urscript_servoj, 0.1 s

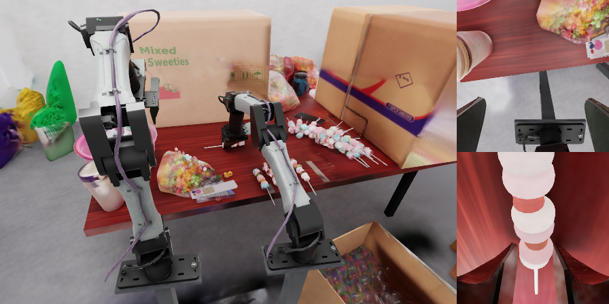R joints 11 153 141 -63 1 95, 556 -45 17, 26 3 -96, -96 -11 -27, 31. L joints 11 85 110 -88 5 11, 272 232 309, 47 0 -89, -2 -100 -1, 87. Camera -377 59 637, 81 -10 -58, -12 -99 0
servoj([0.1986, 2.6625, 2.4571, -1.0995, 0.0204, 1.6512]) # right
rq_move(164) # right
servoj([0.1882, 1.4863, 1.9277, -1.5335, 0.0902, 0.1854]) # left
rq_move(0) # left

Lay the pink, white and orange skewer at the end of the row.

servoj([0.1988, 2.6522, 2.4355, -1.0976, 0.0202, 1.6607]) # right
rq_move(179) # right
